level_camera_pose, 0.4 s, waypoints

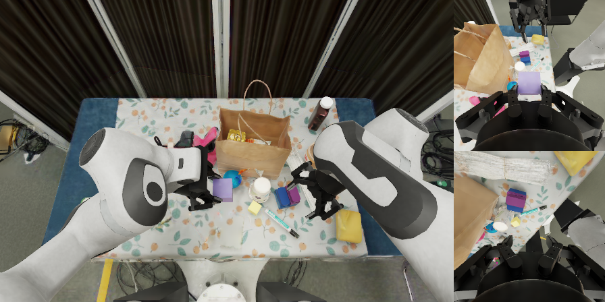R 186 691 145, -42 87 -26, 47 -3 -88, 78. L -37 643 168, 56 83 0, 1 -1 -100, 45. Camera 883, -1 92 39, 100 1 0
R547673286458587474547497412078 L491661292556583500501499400045

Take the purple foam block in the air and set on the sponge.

R514650293429570499500499400078 L491661292556583500501499400026
